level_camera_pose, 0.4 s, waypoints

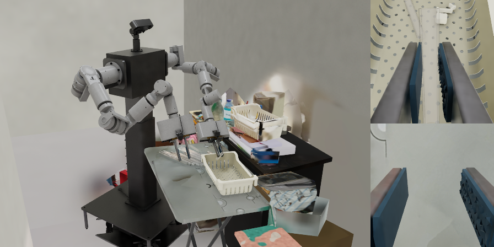R -4 687 1445, 26 87 -42, -96 17 -23, 34. L 172 752 1616, 23 62 -75, -95 -1 -30, 11. Camera 856, 0 34 94, 100 0 0
R499672611526587458404517477034 L543688654523562425405499470011

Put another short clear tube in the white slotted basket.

R499672611526587458404517477035 L543694653523562425405499470007
